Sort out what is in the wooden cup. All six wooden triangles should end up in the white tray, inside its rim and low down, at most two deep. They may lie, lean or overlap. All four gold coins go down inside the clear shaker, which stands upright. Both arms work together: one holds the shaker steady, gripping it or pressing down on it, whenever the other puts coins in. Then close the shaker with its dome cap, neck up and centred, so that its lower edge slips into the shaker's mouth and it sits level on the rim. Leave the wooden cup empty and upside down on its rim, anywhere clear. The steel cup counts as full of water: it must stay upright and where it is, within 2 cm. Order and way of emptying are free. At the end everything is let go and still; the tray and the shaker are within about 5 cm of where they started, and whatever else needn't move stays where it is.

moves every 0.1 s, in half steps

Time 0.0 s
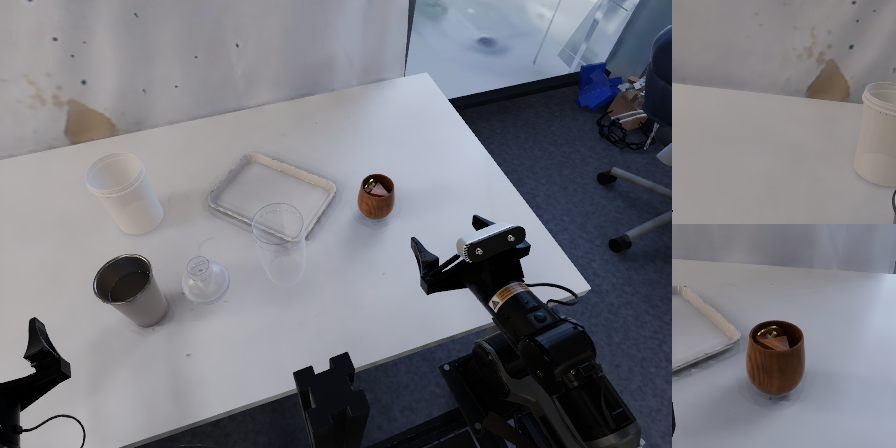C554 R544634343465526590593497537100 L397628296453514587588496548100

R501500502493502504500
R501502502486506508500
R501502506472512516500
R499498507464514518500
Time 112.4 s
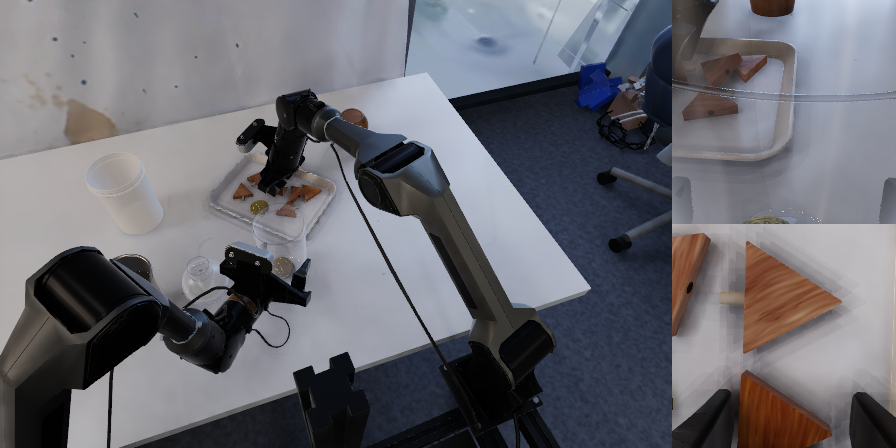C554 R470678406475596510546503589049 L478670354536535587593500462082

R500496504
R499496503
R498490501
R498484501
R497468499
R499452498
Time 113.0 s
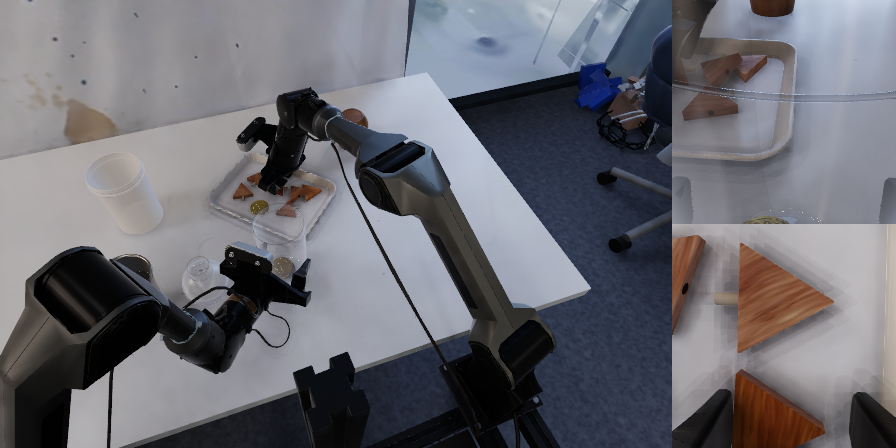C554 R470677407475596510546503589049 L478670354536535587593500462082

R497444490
R496438484
R486448462502504499500
R478460444503506496500
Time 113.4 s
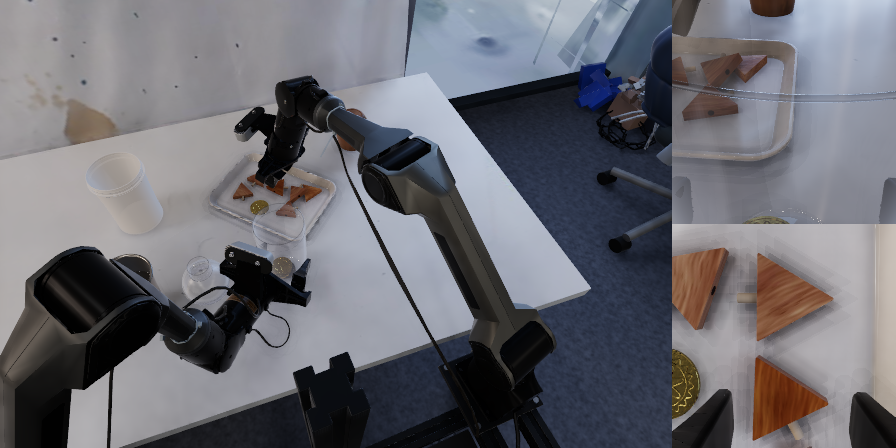C554 R470670405474596510548504588049 L478670354536535587593500462082

R481478449502506495500
R477490451503504496507
R478494457503504496507
R485494465503506496500
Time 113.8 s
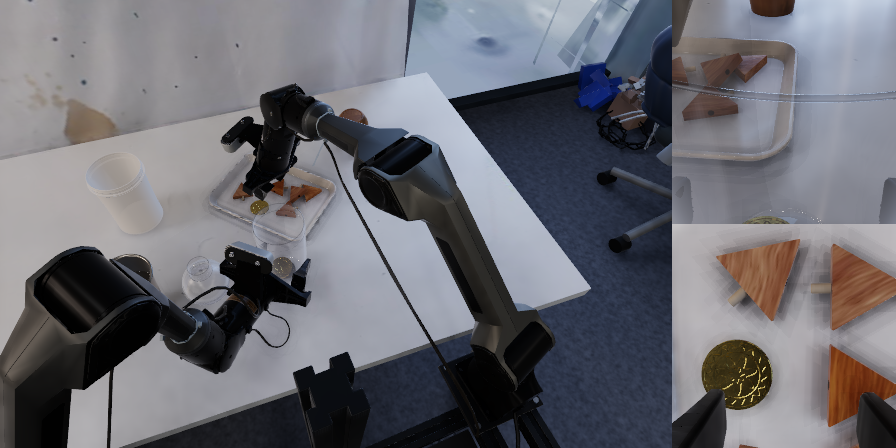C554 R466669396477597510550503586056 L478670354536535587593500462082

R486492471505506497500
R488490475503504498500
R488490479
R490490483
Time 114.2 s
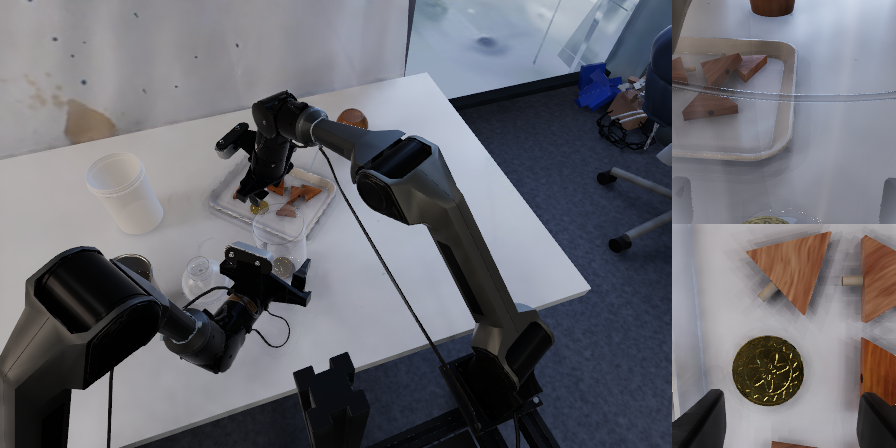C554 R465669392479597511553502585056 L478670354536535587593500462082

R490492483503502498500
R492492482
R489492481
R492490486
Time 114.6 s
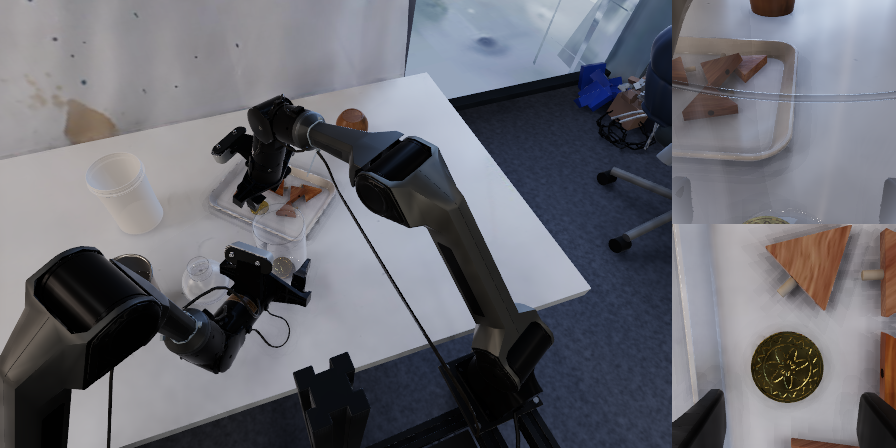C554 R464669389479597511554502584056 L478670354536535587593500462082

R493490492
R496490497
R497490499
R497490499
R499490498
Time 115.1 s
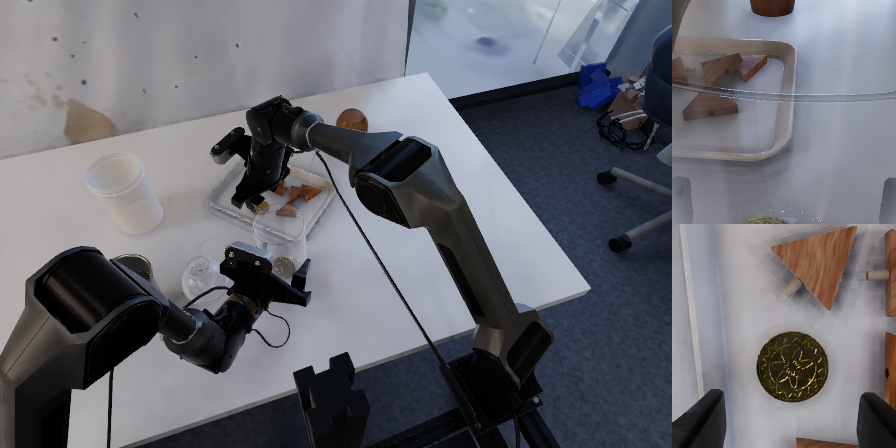C554 R464669389479597512554501584056 L478670354536535587593500462082

R498492497
R498494497
hold
hold
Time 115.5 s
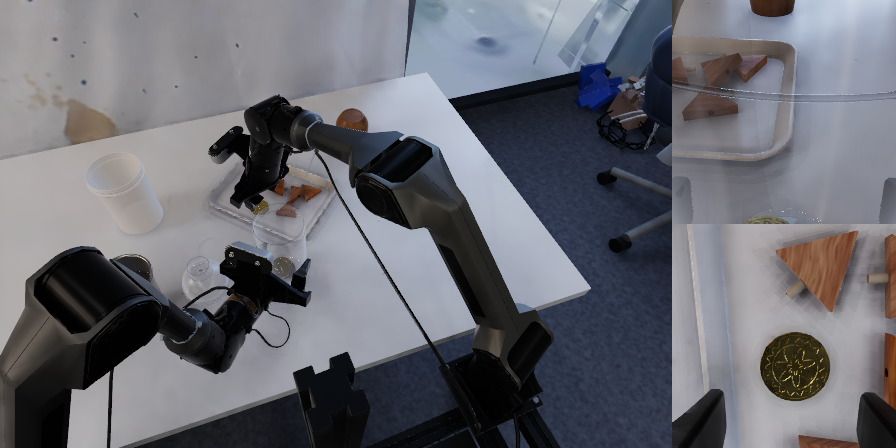C554 R463668389480597513553500585056 L478670354536535587593500462082

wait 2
R496510505499498498500
R491520509499496498500
R490532510498494497500
R491540509498494497500
R494532506498494497500
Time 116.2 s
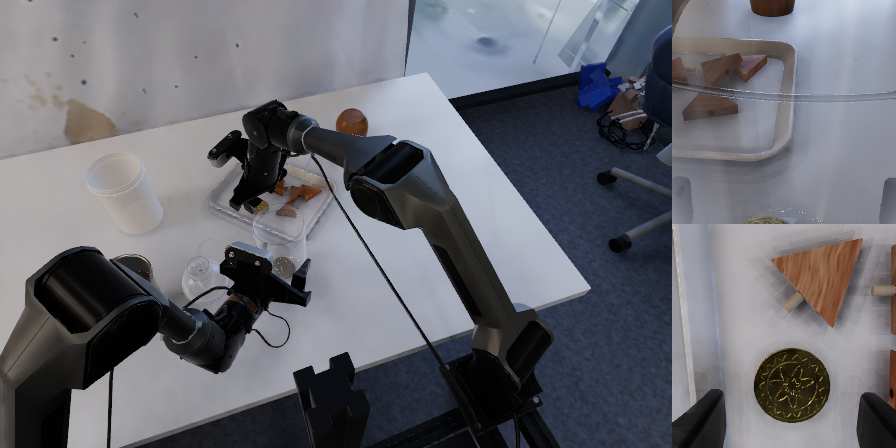C554 R462672390480597512552500585056 L478670354536535587593500462082

R497528504
R496524505
R496524505
R497522504
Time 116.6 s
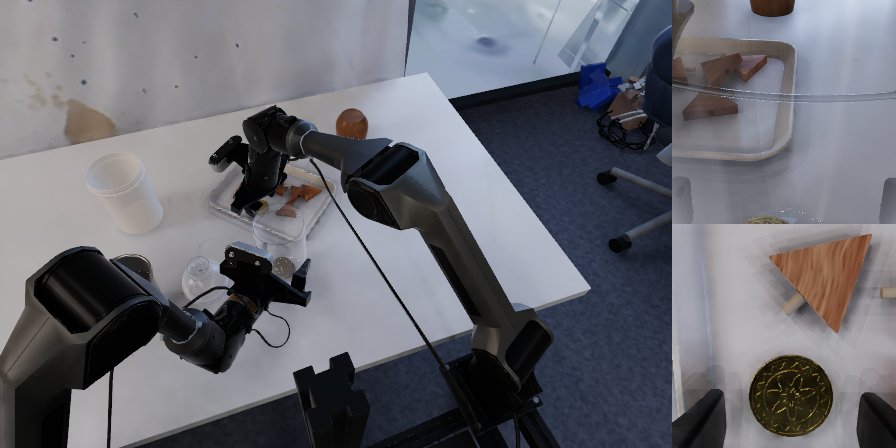C554 R462675390481597512552500586056 L478670354536535587593500462082

R498524501
R500528500
R500530500
R501528497
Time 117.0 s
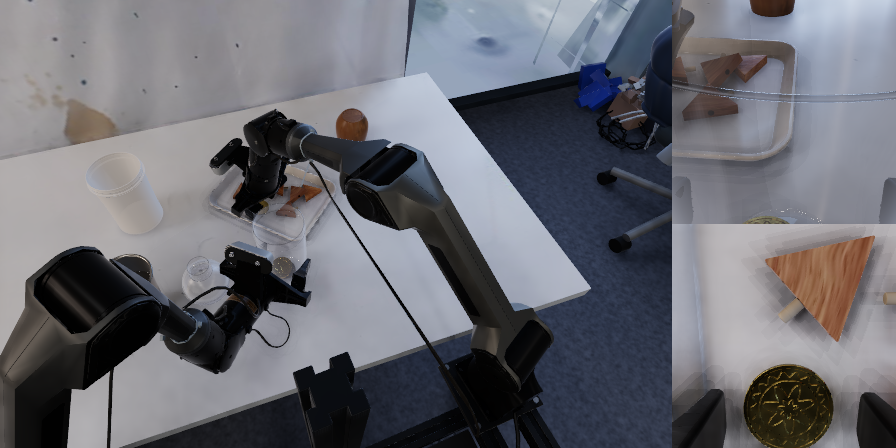C554 R462677391480597512552500586056 L478670354536535587593500462082

R501522497
R501516497
R501512497499498498473
R501512497499498498473
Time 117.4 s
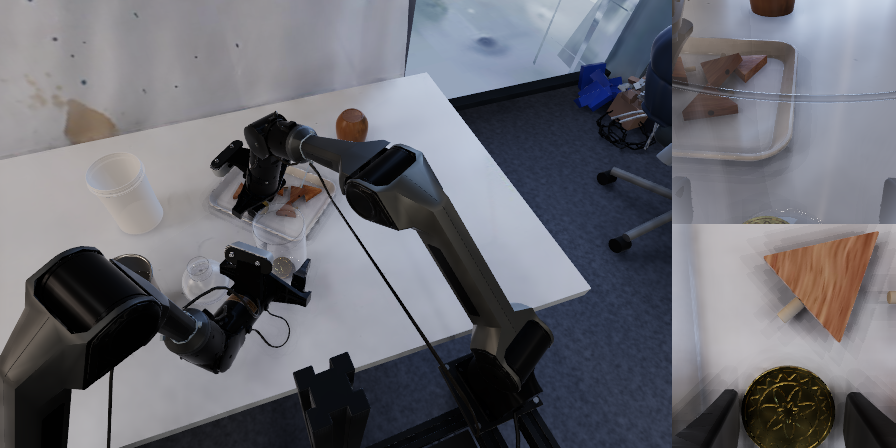C554 R462678391480597512552500586041 L478670354536535587593500462082

R501512497497498499485
R501512497499498498491
R501510497499498498491
R501510497499500498492
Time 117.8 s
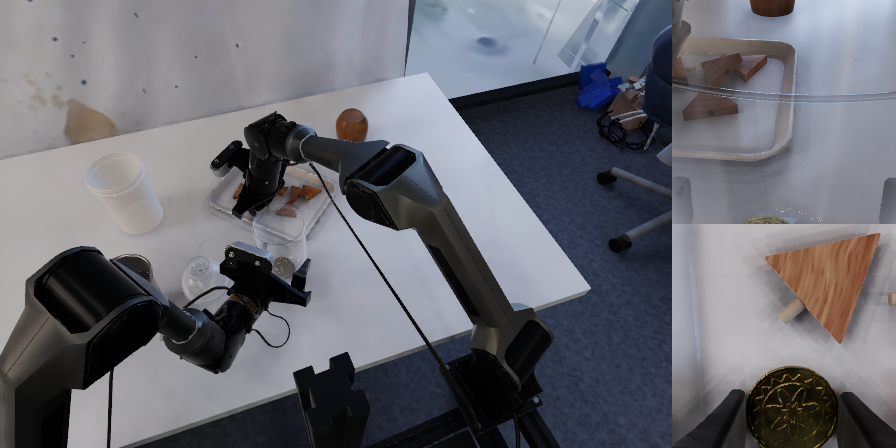C554 R462678391480597512551500586038 L478670354536535587593500462082

R501510497
R501508497
R501508497
R501508497
R502508499
R502506499
R502506499
R502506499
R502496499
R502486499
R503458496
R503428494501500502490
R505390488504500507490
R506356485510502513490
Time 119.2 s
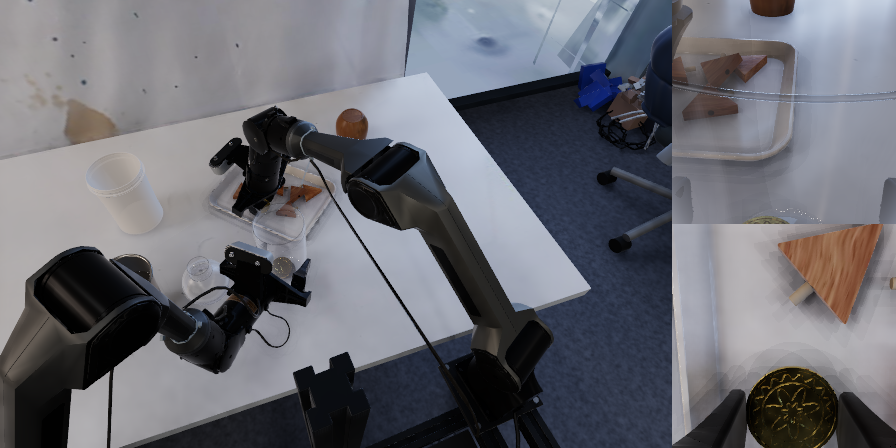C554 R463675389482598510550500586038 L478670354536535587593500462082

R505334481514502517490
R510334474514504517490
R520346459511504515490
R527356446508504514490
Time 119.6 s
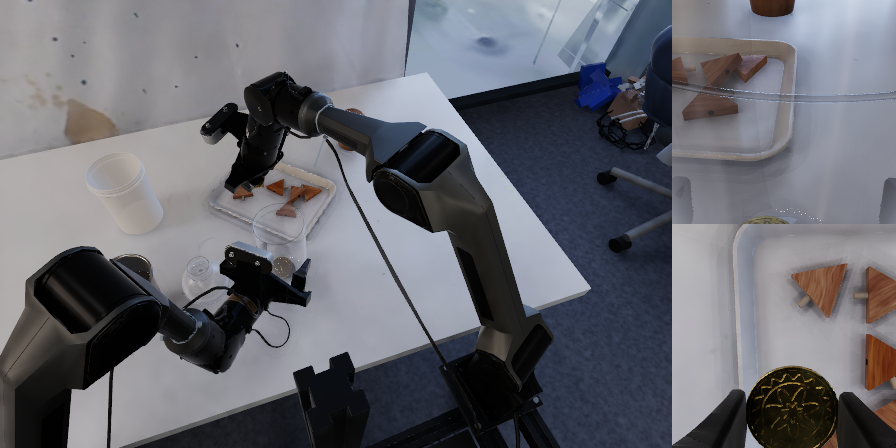C554 R463649385473594518551498586038 L478670354536535587593500462082

R535370428506504510490
R542380415503504510490
R542406412501504506490
R543430414499504503490
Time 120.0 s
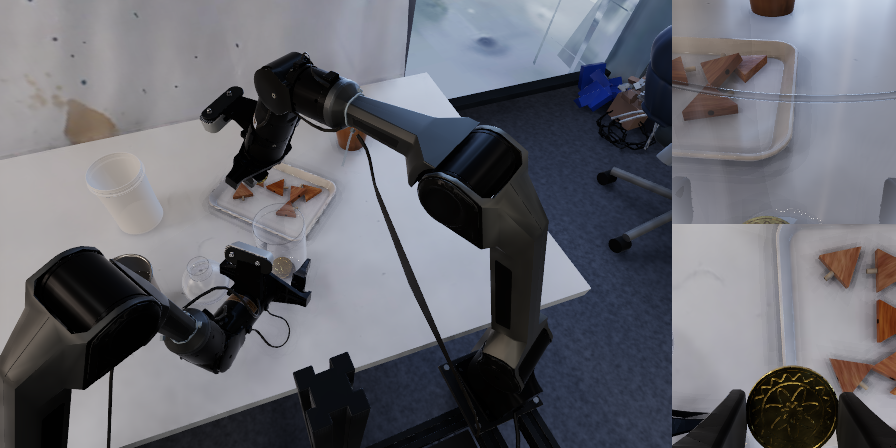C554 R468634372469593520552499585038 L478670354536535587593500462082

R539450423
R539468423498504497490
R541480422496504493490
R540486425496504493490
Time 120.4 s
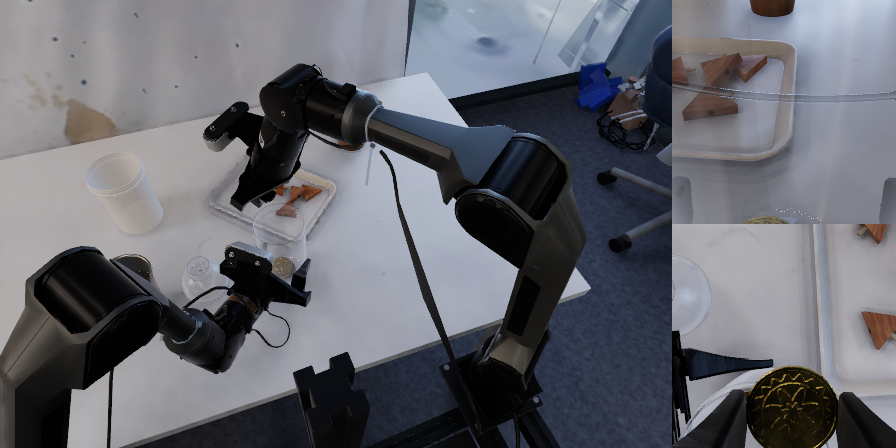C554 R473632360472594518552499585038 L478670354536535587593500462082

R535494439495504496490
R528498452496504497490
R520504478
R509506495
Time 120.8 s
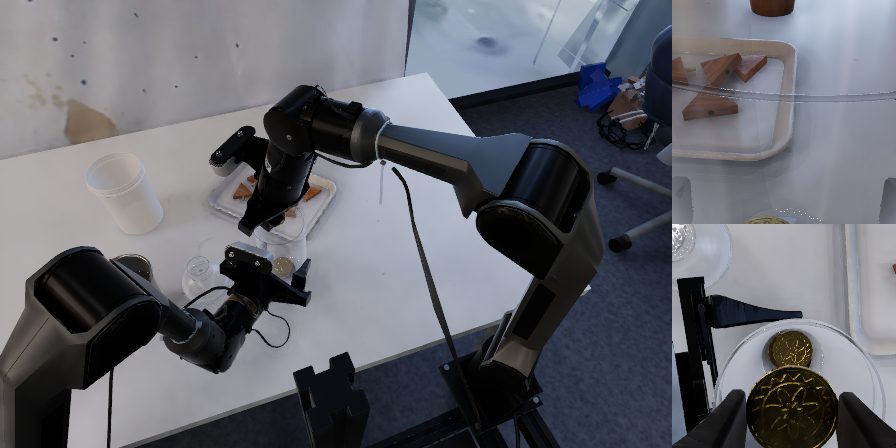C554 R477635352476596514553500585038 L478670354536535587593500462082

R500514509505502504490
R499522510505502504490
R499516510505502504490
R500516509
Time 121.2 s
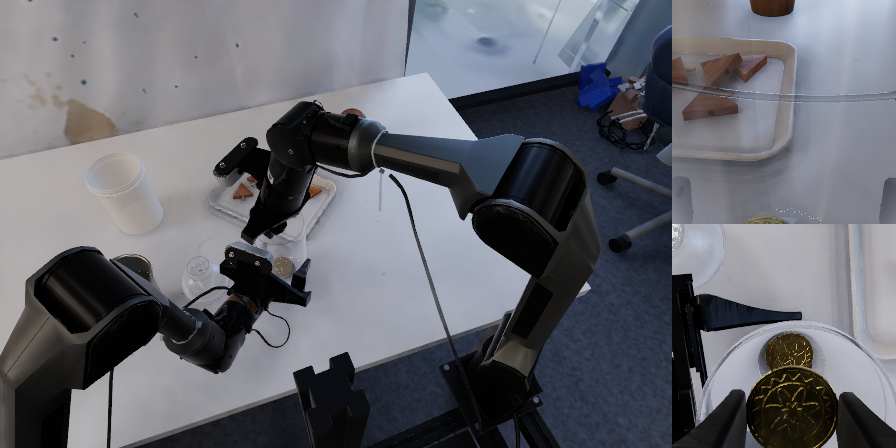C554 R477641352476596515553500585038 L478670354536535587593500462082

R499512507505502504490
R501512506503502505490
R501508506
R501504506
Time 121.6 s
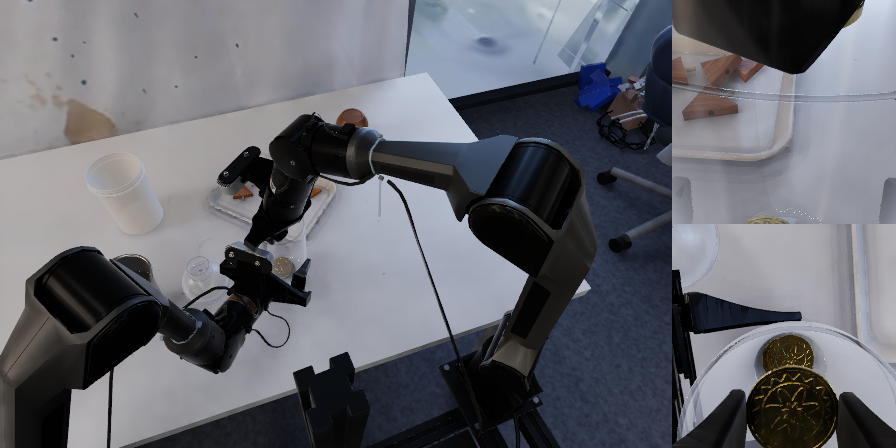C554 R477646353476596515553500585038 L478670354536535587593500462082

R498498505
R498498505
R500500504
R500500504
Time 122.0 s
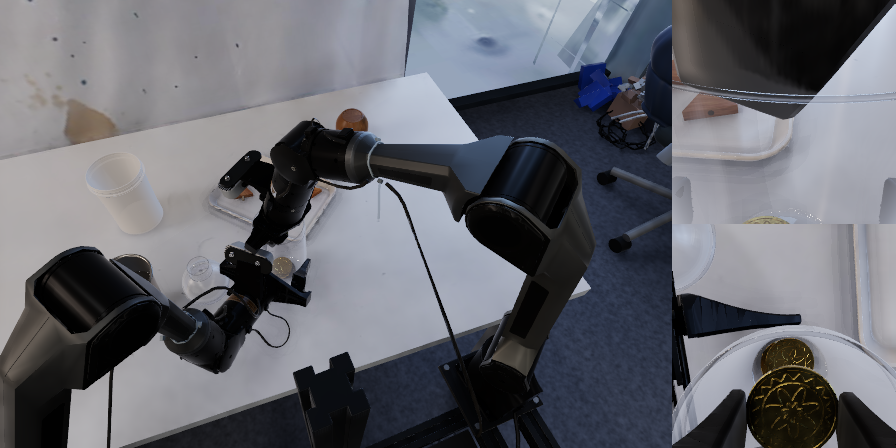C554 R477648353476596515553500585038 L478670354536535587593500462082

R500496504
R504494503
R505492502
R505492502
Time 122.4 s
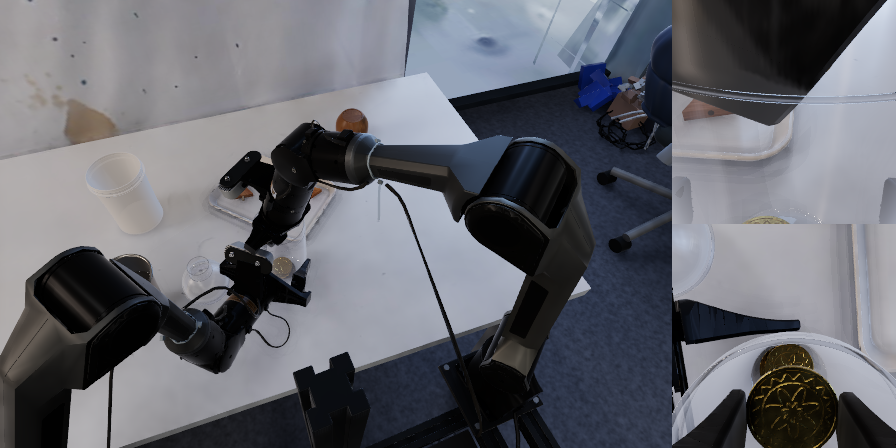C554 R476648353475595516553500585038 L478670354536535587593500462082

R505492502
R505492502
R505492502
R504492500
R504494500
R503494501
R503496501
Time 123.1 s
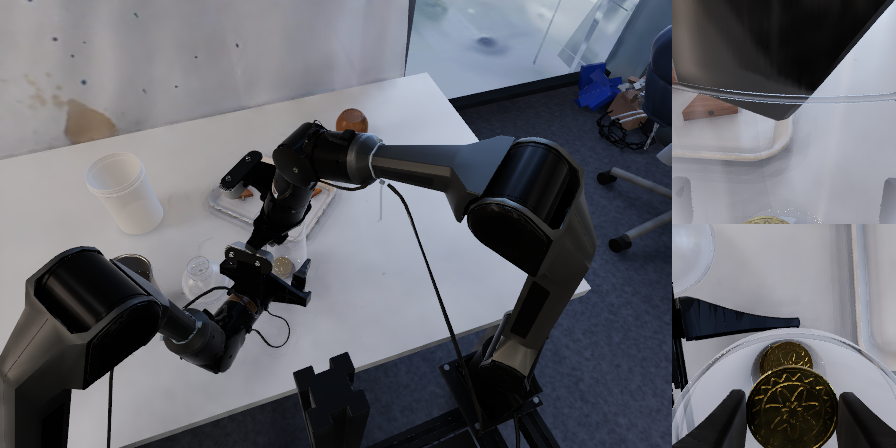C554 R477648353474595516553500585038 L478670354536535587592500462082

R501496502
hold
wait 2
R500498500500500500514
R500498500500502500510
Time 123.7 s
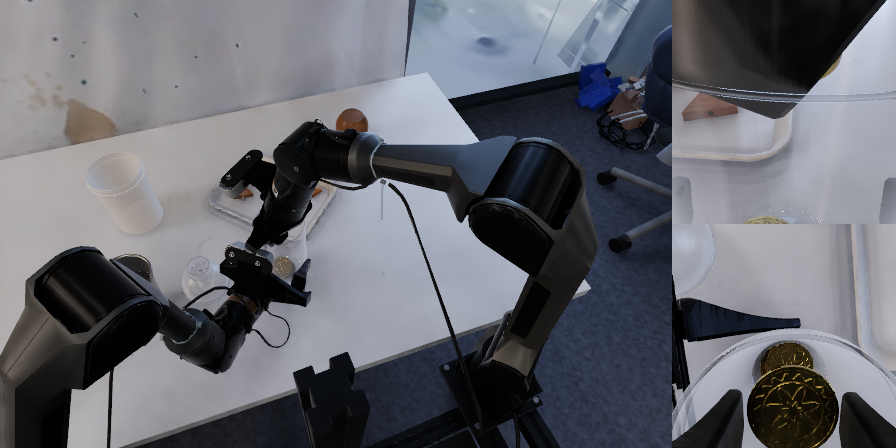C554 R477647353473595517554500584044 L478670354536535587592500462082

R501498502502500499506
R502506499
R502506499
R502506499
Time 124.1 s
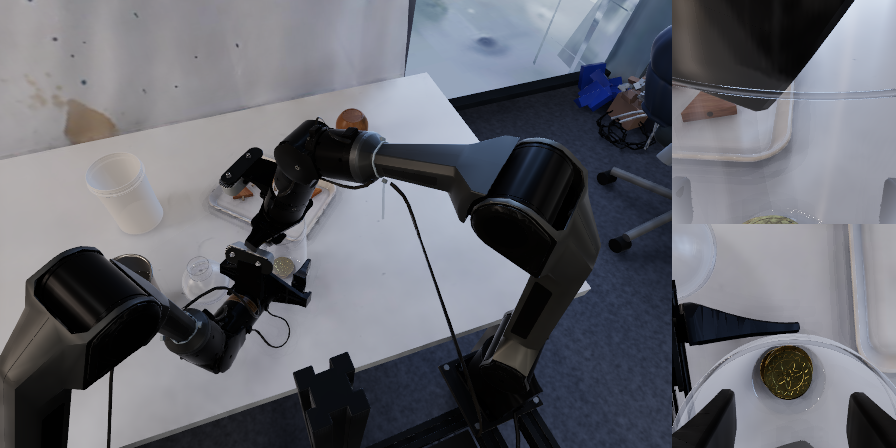C554 R477647353473595517554500584047 L478670354536535587592501462082

R502494499
R502484499
R502454499
R499428498
R487408510
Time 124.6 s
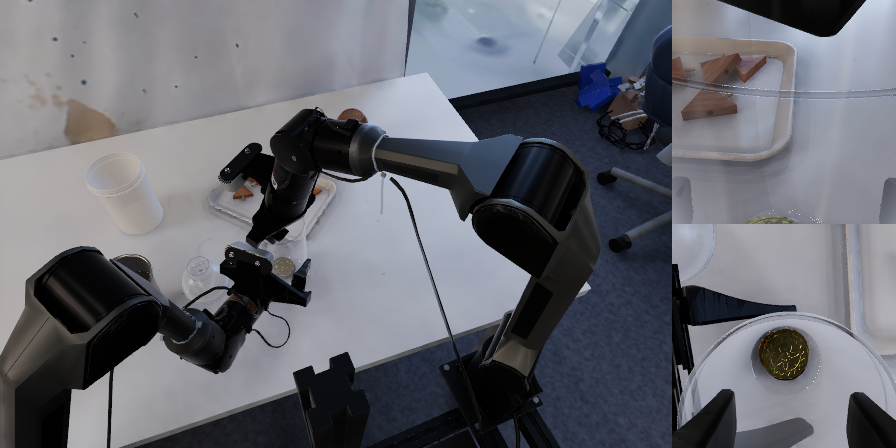C554 R478642353477596515553499585047 L478670354536535587592499462082

R477400520505502509500
R462418542508504514500
R453442559509506516500
R453464559508506514500
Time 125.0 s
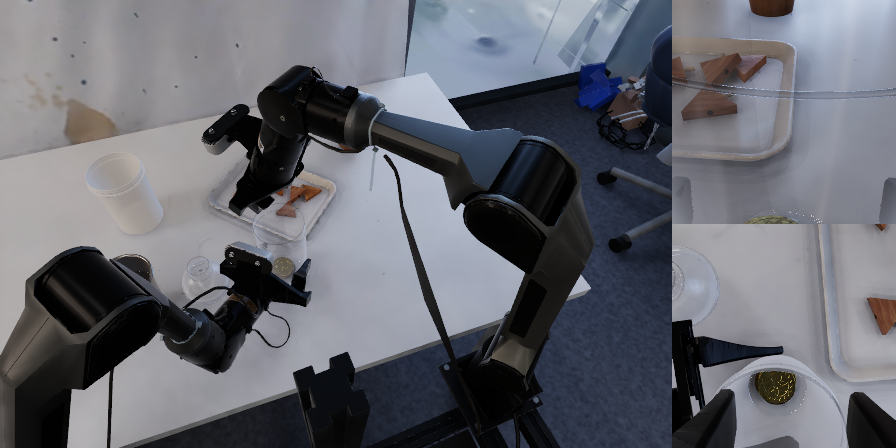C554 R474631358473595519555499584047 L478670354536535587592499462082

R447474562508506514509
R443476566509506516509
R439474571510506517500
R438472574512506516500 L500500500500500500519
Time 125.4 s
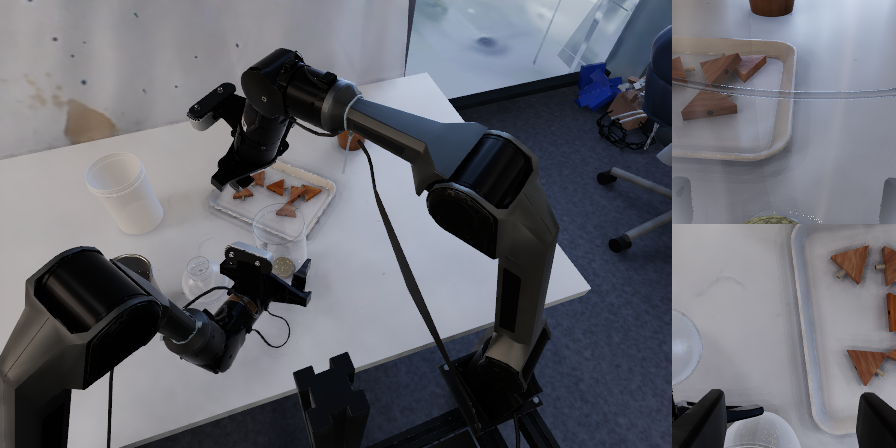C554 R465629370469592523558499582055 L478670353536535587592499462084

R436470575513506518500 L500500500500500500519
R442472565510506517500 L501498502500500500512
R456474552509506516505 L502492503
R463476544507504512505 L502490503
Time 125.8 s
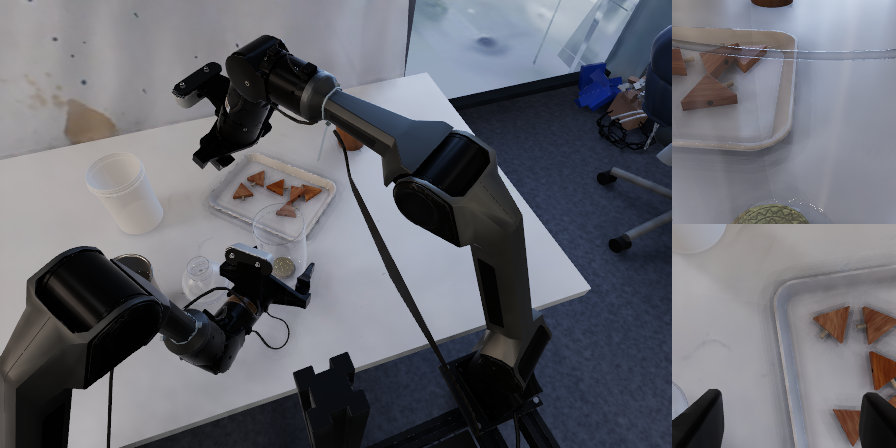C554 R457627379464589528560499580059 L478671353536537586592500462099

R474480528506502510500 L499486498
R484482516504502507500 L496482493
R491484508503500505500 L492470477
R491482505504500507500 L488458466
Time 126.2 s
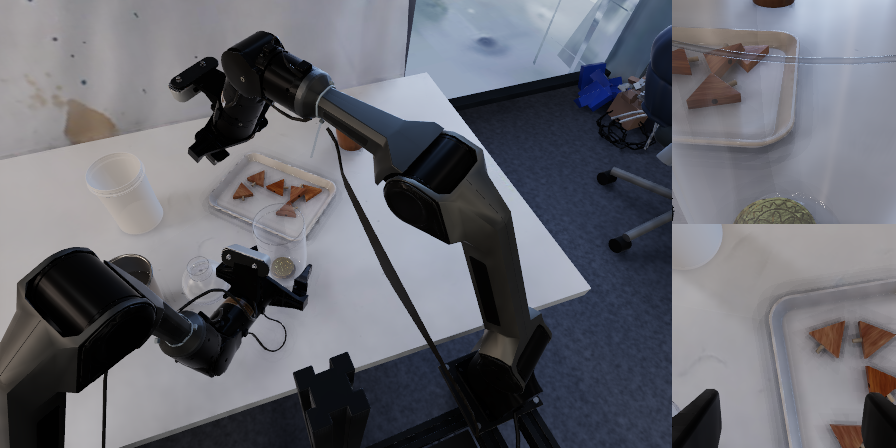C554 R456627382463588529561499579060 L476669351535537586593500462099

R491484505504500507500 L482448460
R491484505504500507500 L483446452
R491484505504500507500 L482442448
R493486504503500505500 L481440446
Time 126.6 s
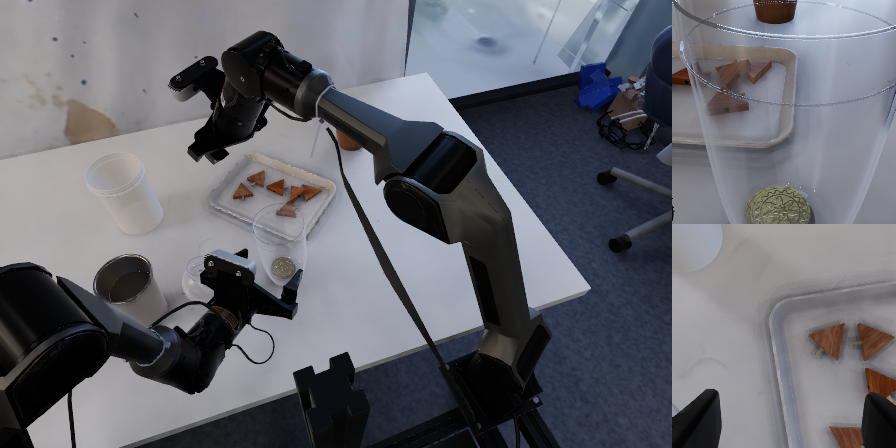C554 R455627382463588529561499579060 L473661343535536586593500462099

R495488503 L484432447498504497500
R496490500 L489428447497506495500
R497492499 L493442458497506495500
R499496498 L490442462497508495500
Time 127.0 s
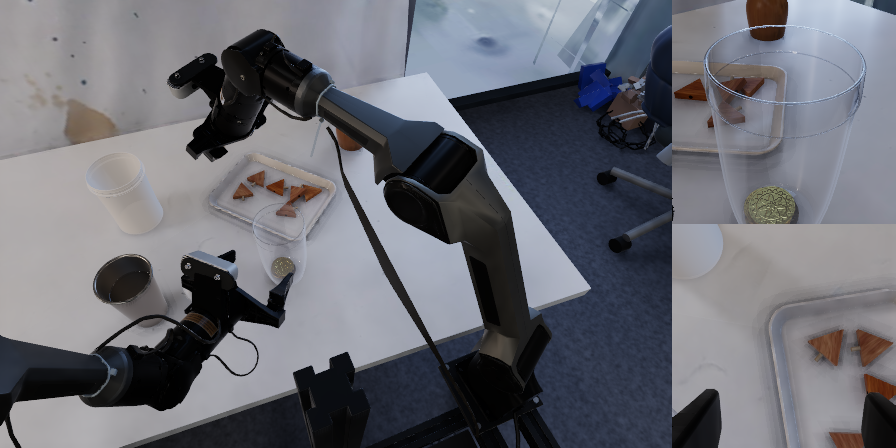C554 R455626382462587530561499579060 L471651336538535585592498460099

L480436465496508493500
L478434464496508493500
L464438468
L450444468499500498500
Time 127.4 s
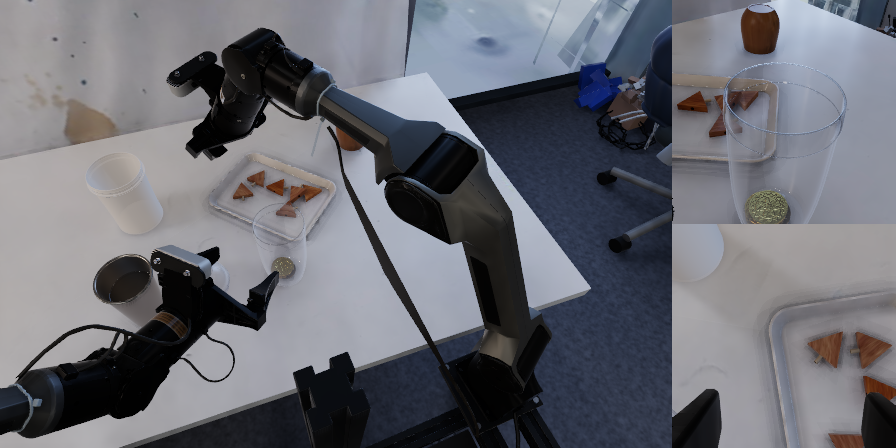C554 R455625382461587531561499579060 L467640331542535583590493457099

L442448471
L434456473499492503500
L428462474500488504500
L425468476500486504500
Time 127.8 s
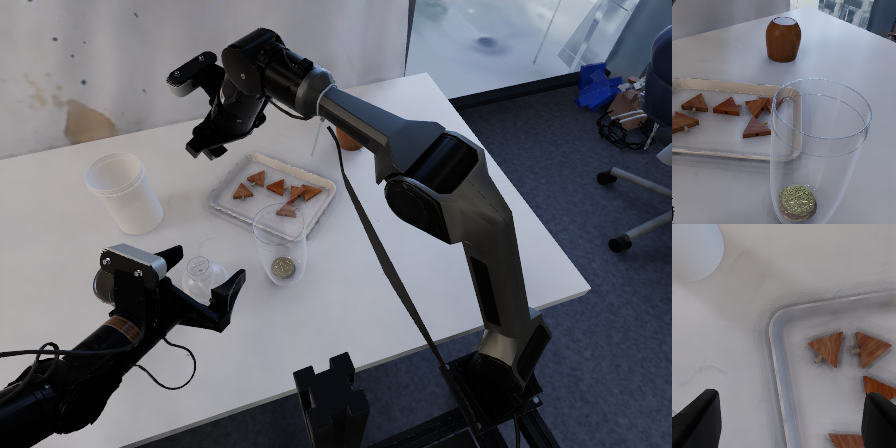C554 R455625382461587531561499579060 L457632327539535585592494460099

L418474477500482504500
L416478476500480504500
L416480474501478506500
L415484472502476508500
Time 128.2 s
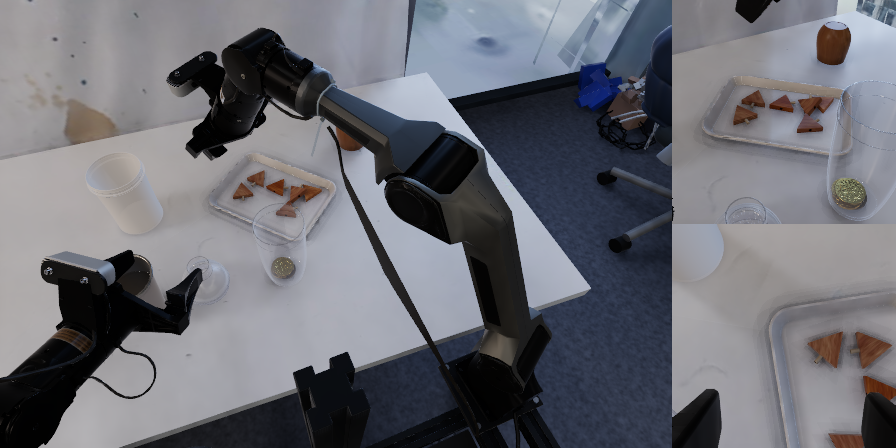C554 R455625382461587531561499579060 L441627322526536590596496473099

L416488469500474509500
L419492470500474509500
L447496479499482507500
L455496482501484506500
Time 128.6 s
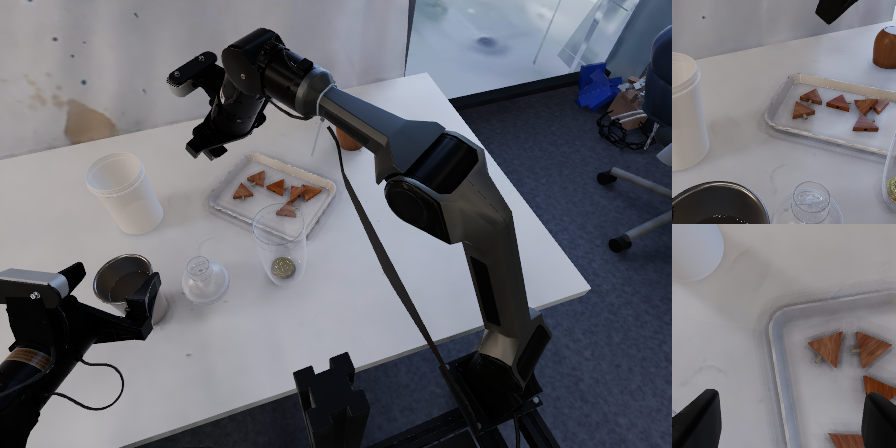C554 R455625382461587531561499579060 L429626318513535593599499487099

L458496482501484506500
L457496481501484506500
L462496482501486506500
L469498485501488506500
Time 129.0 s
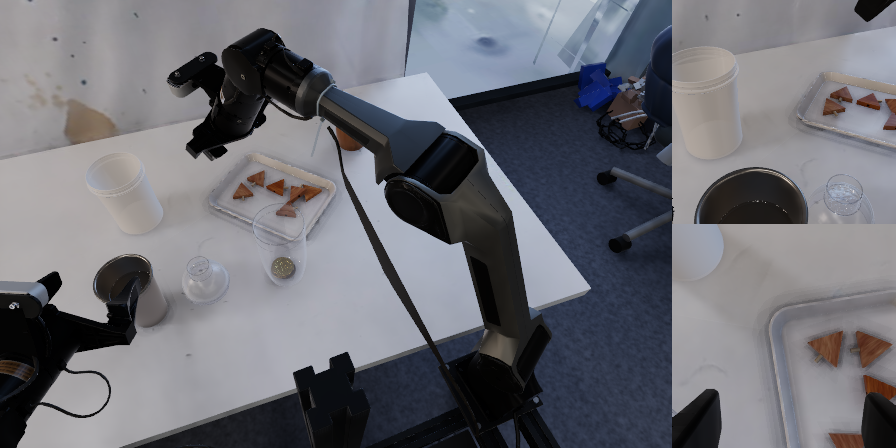C554 R455625382461587531561499579060 L423625315504535593600501495099

L475498489501490506500
L479496491500492504500
L481496490500492504500
L483496491502492503500
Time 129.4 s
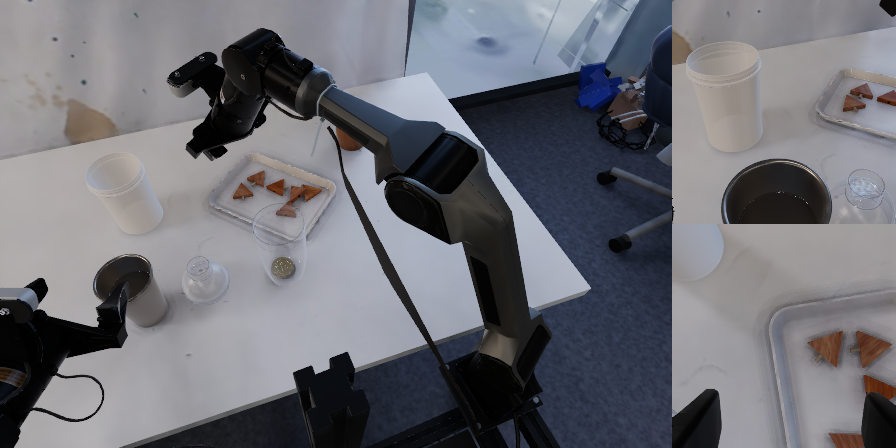C554 R455625382461587531561499579060 L419626314499536593600503500099

L483494491502492503500
L486496492502494503500
L491496496
L496496497
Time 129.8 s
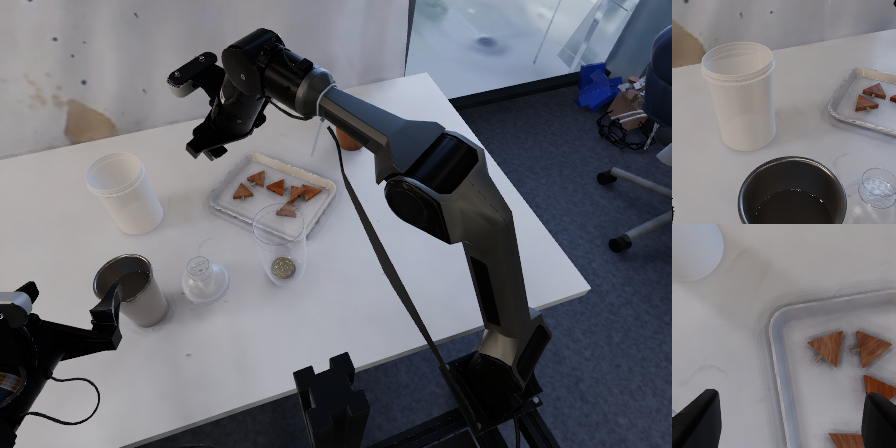C554 R455625382461587531561499579060 L418625313496535593600505502099

L497496499
L497496499
L497496499
L499496498
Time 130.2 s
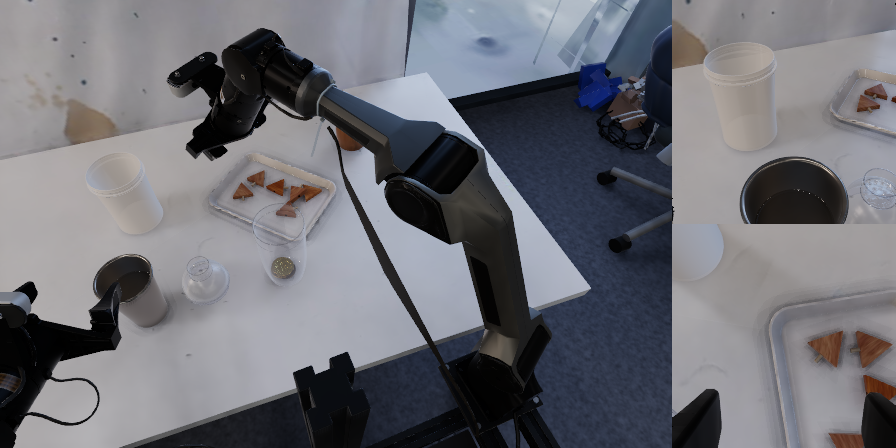C554 R455625382461587531561499579060 L417625313496535594600505503099

hold
hold
hold
hold
R496508489500496500500
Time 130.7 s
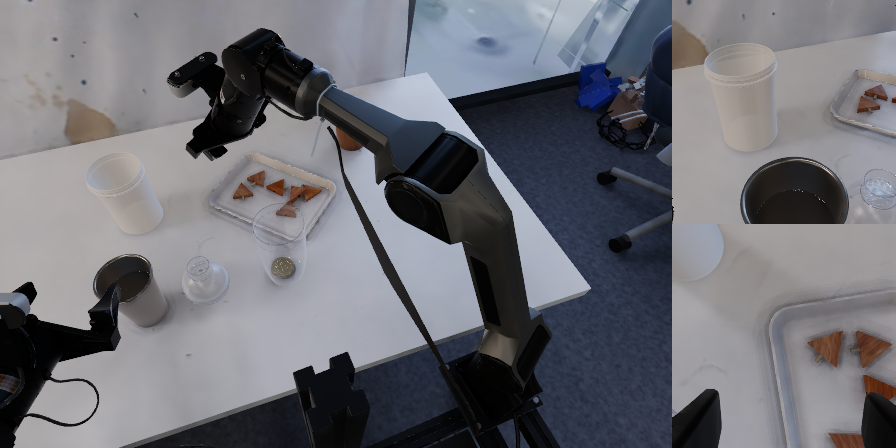C554 R455625382461587531561499579060 L417625313496535594600505503099

R494516478500492500500
R487530457499486498500
R480542440501480497500
R477540439501478497500
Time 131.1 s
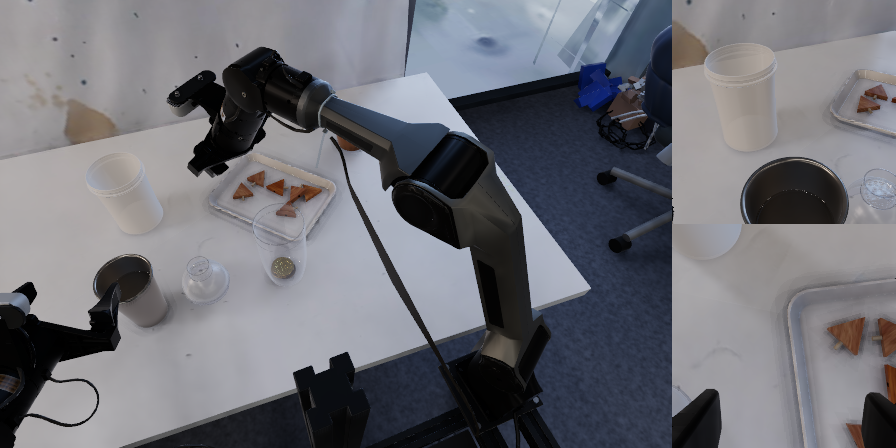C554 R454631376461588527557500582060 L417625313496535594600505503099

R478542437501476497500
R477544435502474499500
R479546434502474499500
R478546432502474499500
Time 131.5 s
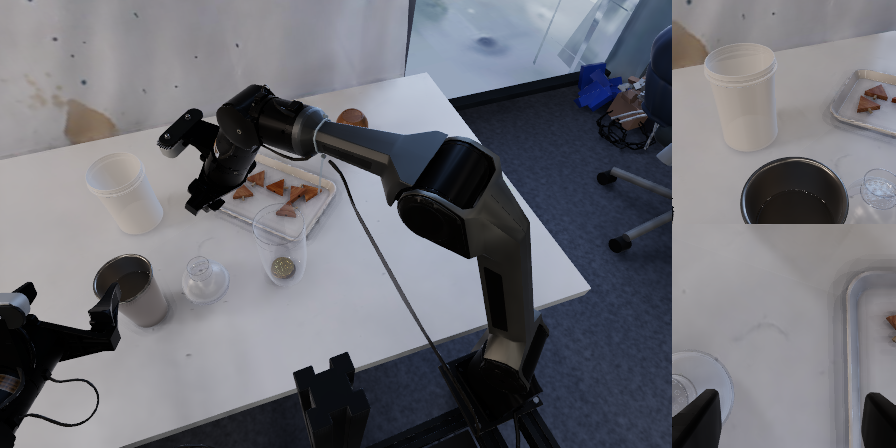C554 R451639364459589521545499589060 L417625313496535594600505503099

R477548430501474497500
R478546432501476497500
R483530454500482500500
R486526459500484500500
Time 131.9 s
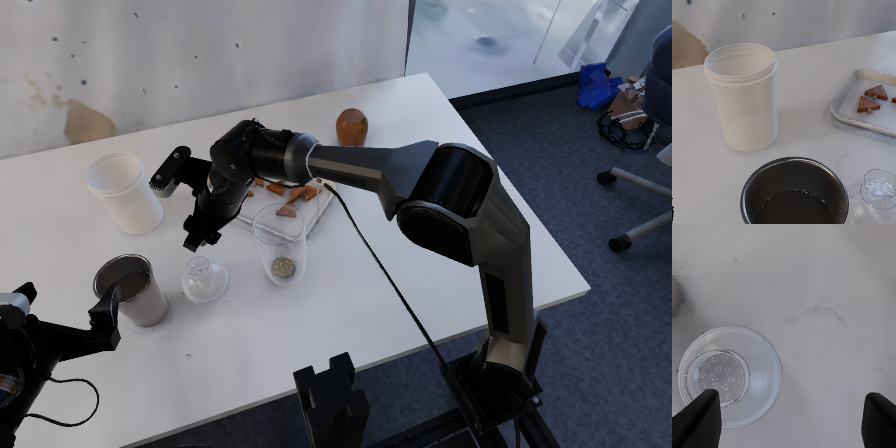C554 R449645355459590516535500594060 L417625313496535594600505503099

R487524464500486500500
R488524463502486499500
R488522466502486499500
R491520471502488499500
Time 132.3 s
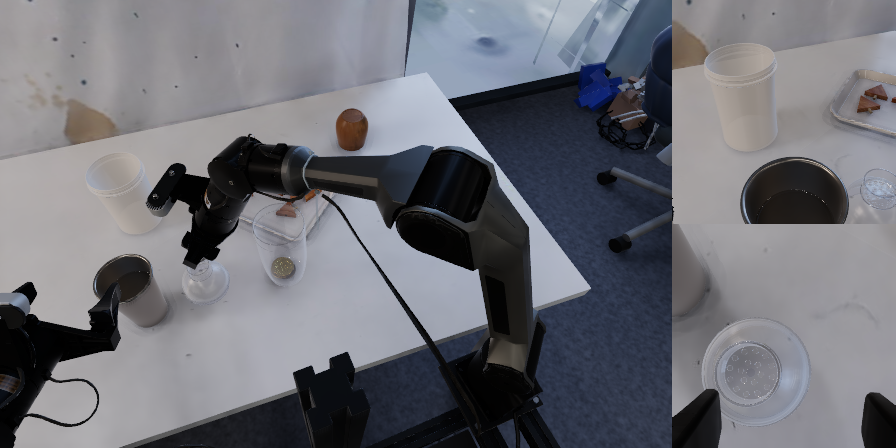C554 R447649349458590513529500596060 L417625313496535594600505503099

R491516475500490500500
R492516482500492500500
R494514485500492500500
R494516485502492499500
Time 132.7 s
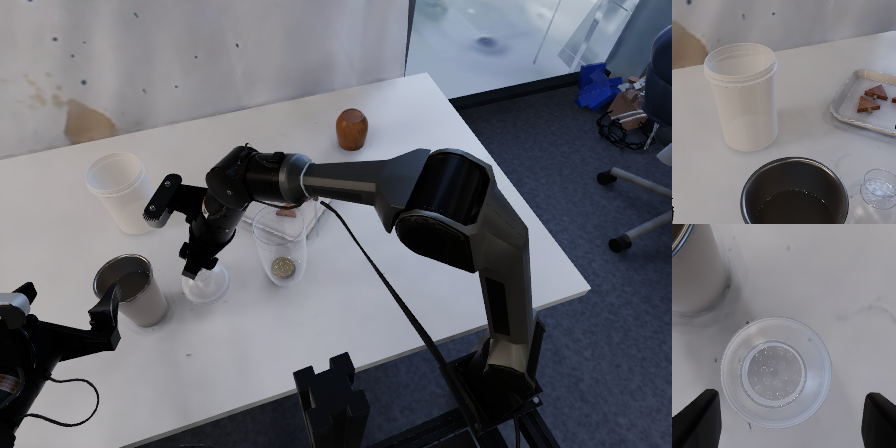C554 R446651345457590511525500597060 L417625313496535594600505503099

R494518485501492497500
R494516485501492497500
R496514489501494497500
R497514495
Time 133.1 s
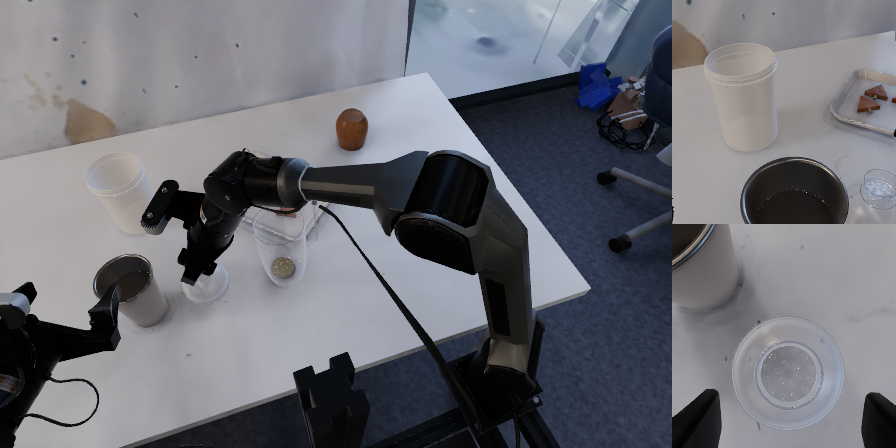C554 R446651344457590510523500597060 L417625313496535594600505503099

R498512497
R499512498
R499512498
R499512498
R499510498
R499506498
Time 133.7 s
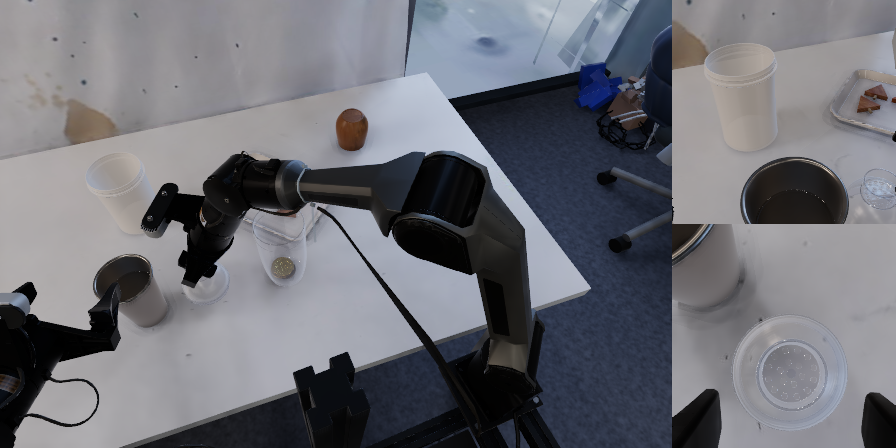C554 R446653343458590510522500598060 L417625313496535594600505503099

hold
hold
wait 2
R497510502
R495518503
